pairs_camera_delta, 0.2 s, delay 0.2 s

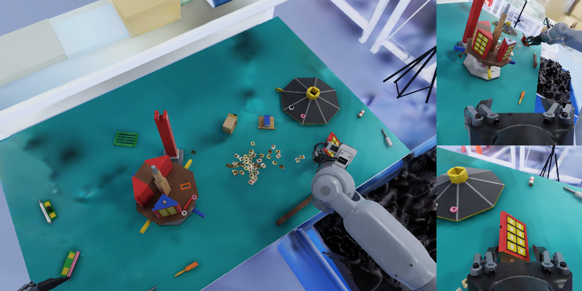R 360 25 988, 33 -24 91, 89 42 -21, 60. L -310 311 654, 76 -19 62, 65 33 -69, 84. Camera 906, 0 -45 -89

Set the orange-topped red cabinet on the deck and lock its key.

R: position x=-1 y=-1 z=+2 rotation rx=+0.0 ry=-0.2 rz=-0.3 grip=-57 | L: position x=+0 y=+0 z=+0 rotation rx=+0.0 ry=+0.0 rz=+0.0 grip=+1
